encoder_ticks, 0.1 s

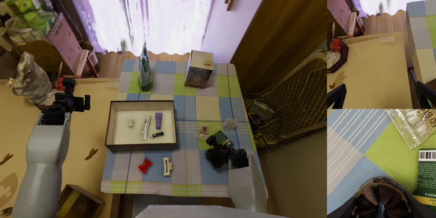R joints 25 0 -5 106 50 -36 58, 350 -203 24, 32 26 -91, 63 -78 0, 53. L joints -11 24 11 -104 12 44 8, 563 443 215, 78 8 -62, -1 -99 -15, 89. Torso joints -170. Base. Head 0 62. Camera 159 61 860, 47 -2 -88, 1 -100 2
2335,2052,1988,3256,2615,1642,2709,53,1926,2322,2169,870,2186,2545,2135,89,-170,0,0,2048,2048,2754

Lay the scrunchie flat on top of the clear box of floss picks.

2336,2050,1988,3263,2616,1637,2717,50,1926,2322,2169,870,2186,2545,2135,88,-170,0,0,2048,2048,2754
